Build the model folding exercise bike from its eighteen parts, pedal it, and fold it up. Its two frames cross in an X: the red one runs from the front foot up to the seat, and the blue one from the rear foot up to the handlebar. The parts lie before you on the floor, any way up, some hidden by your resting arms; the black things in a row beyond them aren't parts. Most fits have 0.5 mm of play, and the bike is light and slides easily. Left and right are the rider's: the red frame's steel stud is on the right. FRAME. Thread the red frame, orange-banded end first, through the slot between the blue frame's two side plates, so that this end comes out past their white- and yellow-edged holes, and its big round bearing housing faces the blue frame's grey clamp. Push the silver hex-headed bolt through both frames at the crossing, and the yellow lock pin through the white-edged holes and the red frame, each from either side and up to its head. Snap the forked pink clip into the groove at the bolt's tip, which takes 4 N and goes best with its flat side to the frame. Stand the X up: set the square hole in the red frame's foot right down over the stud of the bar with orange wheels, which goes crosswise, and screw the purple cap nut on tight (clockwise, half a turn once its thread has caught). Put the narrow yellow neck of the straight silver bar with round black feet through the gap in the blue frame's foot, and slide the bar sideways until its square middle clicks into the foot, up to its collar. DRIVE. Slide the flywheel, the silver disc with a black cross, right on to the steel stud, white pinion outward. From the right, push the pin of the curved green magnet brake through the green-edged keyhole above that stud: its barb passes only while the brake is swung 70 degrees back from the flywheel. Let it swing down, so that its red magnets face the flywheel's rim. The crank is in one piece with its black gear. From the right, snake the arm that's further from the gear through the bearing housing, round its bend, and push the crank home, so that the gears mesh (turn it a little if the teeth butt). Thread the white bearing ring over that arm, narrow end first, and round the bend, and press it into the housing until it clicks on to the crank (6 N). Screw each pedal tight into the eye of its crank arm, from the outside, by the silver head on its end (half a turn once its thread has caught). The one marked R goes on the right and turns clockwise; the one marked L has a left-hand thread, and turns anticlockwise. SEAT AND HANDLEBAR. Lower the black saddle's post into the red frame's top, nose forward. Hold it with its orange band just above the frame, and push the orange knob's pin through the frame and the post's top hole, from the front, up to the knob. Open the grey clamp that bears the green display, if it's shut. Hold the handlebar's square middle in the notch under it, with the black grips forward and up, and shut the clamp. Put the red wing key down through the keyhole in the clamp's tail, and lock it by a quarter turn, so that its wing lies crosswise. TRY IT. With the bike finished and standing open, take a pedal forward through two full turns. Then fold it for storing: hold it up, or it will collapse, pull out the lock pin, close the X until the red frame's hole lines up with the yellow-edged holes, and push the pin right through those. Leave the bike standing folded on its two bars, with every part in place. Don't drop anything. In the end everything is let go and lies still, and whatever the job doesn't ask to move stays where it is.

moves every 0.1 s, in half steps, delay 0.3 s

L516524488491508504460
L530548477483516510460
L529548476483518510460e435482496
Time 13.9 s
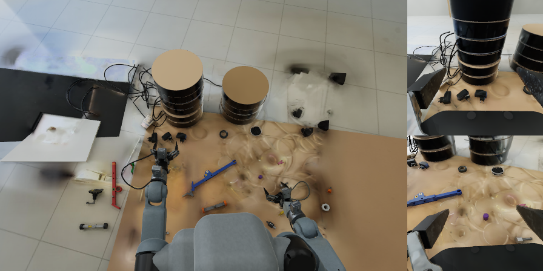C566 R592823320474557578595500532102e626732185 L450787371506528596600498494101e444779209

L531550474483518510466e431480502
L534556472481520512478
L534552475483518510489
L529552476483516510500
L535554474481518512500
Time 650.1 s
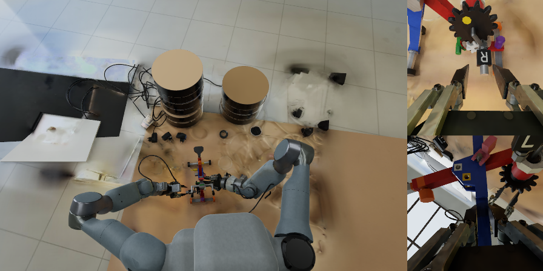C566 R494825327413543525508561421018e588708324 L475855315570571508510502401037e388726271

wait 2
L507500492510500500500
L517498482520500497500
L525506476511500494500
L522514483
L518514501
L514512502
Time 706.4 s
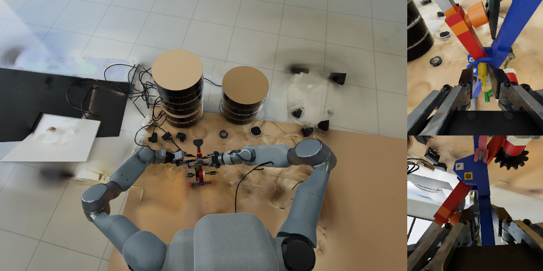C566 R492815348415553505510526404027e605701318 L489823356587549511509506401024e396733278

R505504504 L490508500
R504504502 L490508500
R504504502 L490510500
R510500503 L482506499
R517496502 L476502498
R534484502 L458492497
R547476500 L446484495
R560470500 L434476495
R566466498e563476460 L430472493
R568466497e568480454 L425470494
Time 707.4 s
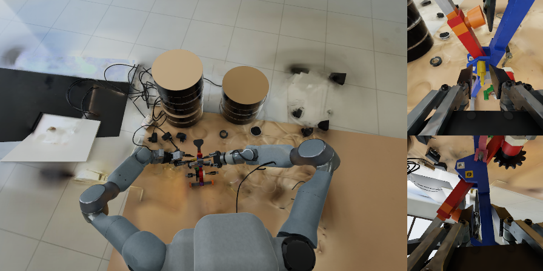C566 R496812348415553505510526404028e608699316 L486821355587548511509506401025e394732277

R565462496 L425470494
R553464498 L434476495
R548474497 L442480496
R529490496e529498476 L465494496
R513500498e516506485 L480504500
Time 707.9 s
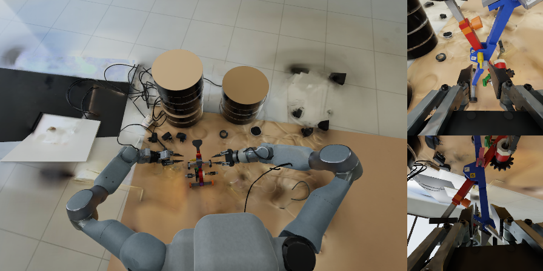C566 R511803348415553505510526404028e621693308 L471812353587548511509506401025e388726271

L489508498
R503504498 L489508498
R504506499 L489508498
R504506499 L490508500
R504504499 L492506499
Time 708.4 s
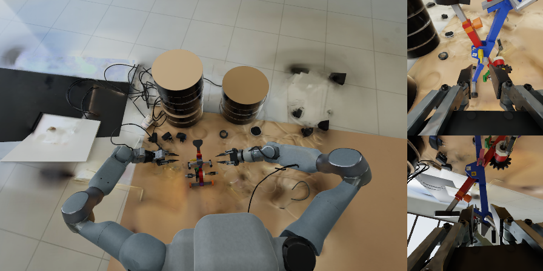C566 R515799347415553505510526404028e626692304 L466810353587549511509507401025e386724269

R503504500 L492506499
R503504500 L494506499
R503504500 L494506499
R503504500 L494506499
R503504500 L494504499
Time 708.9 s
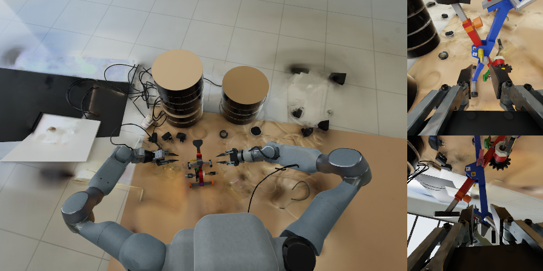C566 R515800347415553505510526404028e626692304 L465810353587549512510507401025e386724269

R503502500 L494504499
L494506499
L494506499
L494504499
L494504499
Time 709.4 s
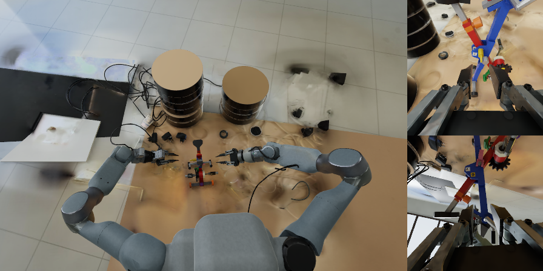C566 R515800347415553505510526404028e626692304 L465810353587549512510507401025e386724269

L494506499
L494506499
L494504499
L494504499
L494506499
L494506499
L494504499
L494504499
L494506499
L494506499
done
